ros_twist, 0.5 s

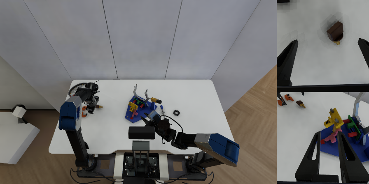R 218 -15 193, 70 66 -26, 69 -73 0, 26. L 348 330 57, 21 8 -98, 95 -26 18, 95. Camera -139 4 951, 57 2 -82, 2 -100 -1

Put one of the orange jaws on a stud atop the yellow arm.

right_twist: {linear: {x: 0.000, y: 0.000, z: 0.000}, angular: {x: 0.00, y: 0.00, z: 0.00}}
right_gripper: {position: 0.027}
left_twist: {linear: {x: -0.008, y: 0.021, z: -0.004}, angular: {x: 0.17, y: 0.10, z: -0.67}}
left_gripper: {position: 0.097}
